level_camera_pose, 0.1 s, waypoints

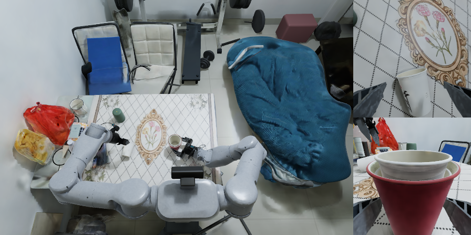R -17 1261 489, -85 22 49, 50 0 87, 76. L -342 1200 482, 33 92 21, 88 -22 -42, 82. Camera 1315, -1 88 48, 100 1 0
R496815372415522549550500587076 L415800371533592521588478458082

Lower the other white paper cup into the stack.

R496815372416523548550500587070 L414801371527595518594479473083
